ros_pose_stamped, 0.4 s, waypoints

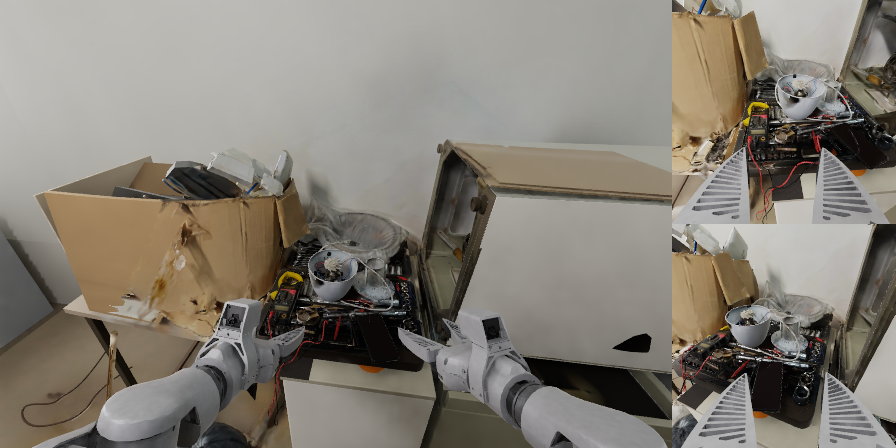R 450 -161 170, 86 21 -47, 24 -97 0, 95. L 450 151 170, 83 -18 -53, -21 -98 0, 91. Base. Camera 46 31 644, 88 0 -48, 0 -100 1
right_pose: {position: {x: 0.4495, y: -0.1606, z: 0.1697}, orientation: {x: -0.850, y: -0.104, z: -0.512, w: 0.064}}
right_gripper: {position: 0.0947}
left_pose: {position: {x: 0.4497, y: 0.1508, z: 0.1704}, orientation: {x: 0.870, y: -0.094, z: 0.481, w: 0.049}}
left_gripper: {position: 0.0913}
base: {forward: 0.0000, left: 0.0000, turn_left: 0.000}

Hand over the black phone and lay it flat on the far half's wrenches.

right_pose: {position: {x: 0.4493, y: -0.1608, z: 0.1703}, orientation: {x: -0.850, y: -0.104, z: -0.512, w: 0.063}}
right_gripper: {position: 0.0945}
left_pose: {position: {x: 0.4502, y: 0.1508, z: 0.1712}, orientation: {x: 0.870, y: -0.094, z: 0.482, w: 0.049}}
left_gripper: {position: 0.0918}
base: {forward: 0.0195, left: -0.0011, turn_left: -0.001}
